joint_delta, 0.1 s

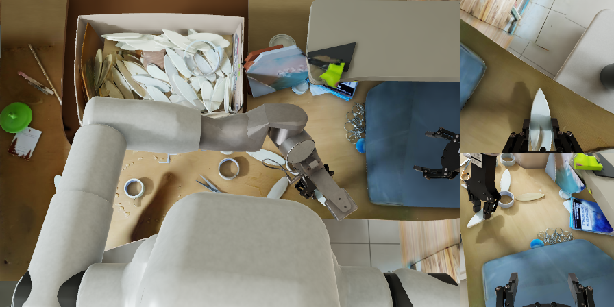R joints 51 112 -84 -101 44 -26 51, 284 -408 152, 36 61 -71, 93 -33 18, 69. L joints -70 -2 101 -84 -11 21 -55, 219 -201 33, -26 -35 -90, -56 81 -16, 28. Camera 52 6 1021, 25 0 -97, 1 -100 0

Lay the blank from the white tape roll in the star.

R500500500500500500500501 L518502488502521500492472
